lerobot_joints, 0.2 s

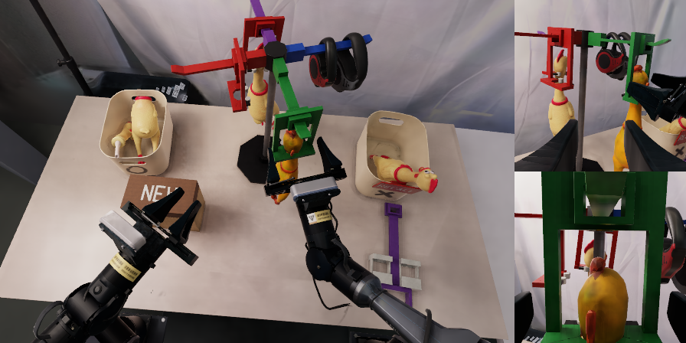R joints 45 86 -46 36 -52 -30, 371 -54 372, 93 32 19, 32 -95 3, 99. L joints -36 43 -30 -9 -10 4, 236 145 384, 85 -52 6, -53 -85 5, 36. Camera 53 10 902, 44 2 -90, 9 -100 2
{"right_j1.pos": 45.4, "right_j2.pos": 86.1, "right_j3.pos": -46.2, "right_j4.pos": 35.6, "right_j5.pos": -52.2, "right_j6.pos": -29.7, "right_grip.pos": 99, "left_j1.pos": -36.1, "left_j2.pos": 42.9, "left_j3.pos": -29.7, "left_j4.pos": -9.3, "left_j5.pos": -10.0, "left_j6.pos": 4.3, "left_grip.pos": 36}

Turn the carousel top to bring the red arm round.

{"right_j1.pos": 53.2, "right_j2.pos": 82.2, "right_j3.pos": -43.8, "right_j4.pos": 46.2, "right_j5.pos": -55.3, "right_j6.pos": -37.4, "right_grip.pos": 100, "left_j1.pos": -39.9, "left_j2.pos": 44.5, "left_j3.pos": -30.5, "left_j4.pos": -44.5, "left_j5.pos": -15.2, "left_j6.pos": 39.3, "left_grip.pos": 36}
